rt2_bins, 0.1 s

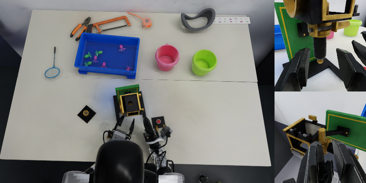R 256 -70 126, 79 34 50, 51 7 -86, 21. L 255 0 120, 93 -36 5, -36 -93 -3, 38. Camera 24 -32 1079, 35 0 -94, 2 -100 1

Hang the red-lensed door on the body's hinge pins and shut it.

0 129 126 126 114 130 132 179 120 127 133 129 113 124 135
